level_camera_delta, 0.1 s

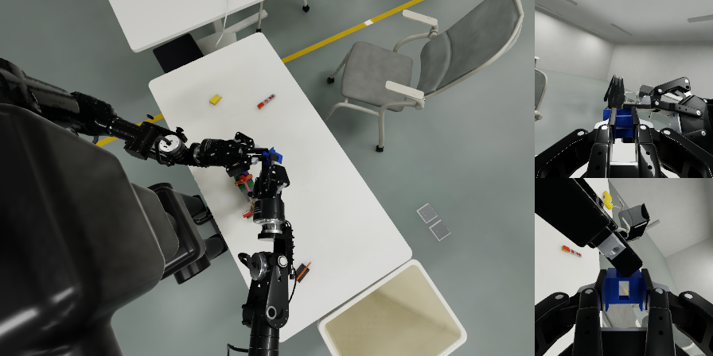R 5 536 175, 1 18 98, 54 -83 15, 37. L -11 526 189, 98 -17 -10, -15 -26 -96, 20. Camera 846, 0 97 23, 100 0 0

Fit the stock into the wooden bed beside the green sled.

R500500500500500500487 L500500500500500500512
